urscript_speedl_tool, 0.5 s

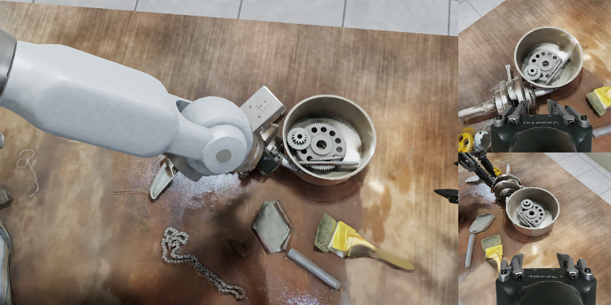R 362 839 271, -44 82 37, 64 0 77, 60. L 73 887 334, 33 91 27, 63 0 -77, 32. Camera 1032, 0 94 35, 100 0 0

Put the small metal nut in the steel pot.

speedl(in_tool([0.000, 0.000, 0.000, 0.00, 0.00, 0.00]), a=5) # right
rq_move(104) # right
speedl(in_tool([-0.135, -0.055, 0.049, 0.21, -0.02, -0.46]), a=5) # left
rq_move(171) # left
